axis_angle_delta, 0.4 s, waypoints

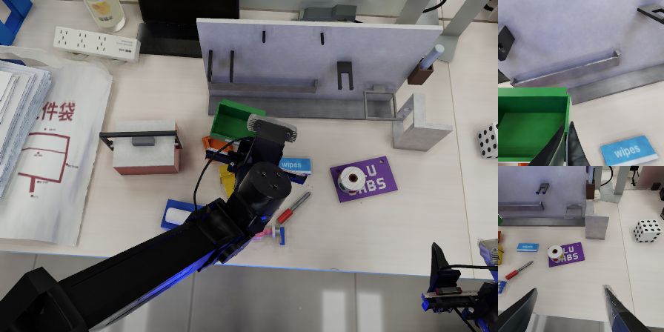R 237 -282 211, 83 11 -55, 10 -99 -5, 67. L 431 0 116, 90 -9 -43, -18 -97 -16, 2. Camera 162 13 759, 31 1 -95, 5 -100 1

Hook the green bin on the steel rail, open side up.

right position: -0.3 -1.3 -0.3; rotation: -0.59 -0.77 -0.25 4.7; gripper: 6.8
left position: 6.4 0.6 -2.0; rotation: -0.66 0.02 0.75 14.6; gripper: 0.0
